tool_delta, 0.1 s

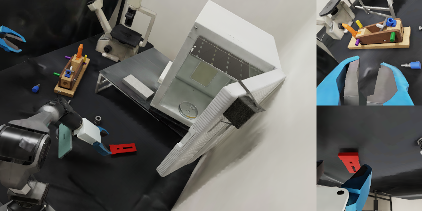R 77 795 538, 60 77 23, -34 -2 94, 76. L -384 667 850, 74 47 47, 24 48 -85, 30. Camera 867, 26 66 71, 93 -37 0

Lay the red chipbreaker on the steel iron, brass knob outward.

R499497501501500500501 L500500500500500500501
